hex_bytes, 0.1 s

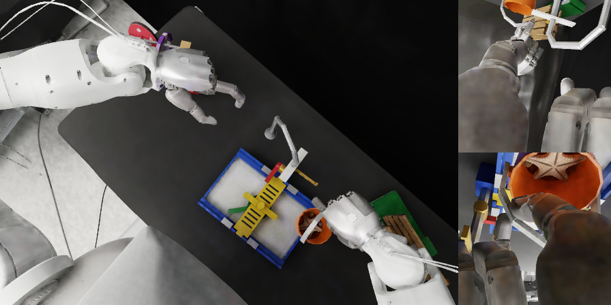R 223 818 35, -7 98 20, 41 21 -89, 7, tips -37 -92 189, -36 -106 191, -19 -80 96, 0 -82 92, 20 -87 81. L -12 686 239, 53 74 -42, 81 -31 49, 51, tips -48 71 199, -46 131 200, -17 78 100, 1 80 93, 21 83 84. Camera 998, 0 98 21, 100 0 0

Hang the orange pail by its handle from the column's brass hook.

8257F4807800800800FFF80080080080080080080080080080080080080080080080080080080080080074D800800800800800800800800800800800800800800800
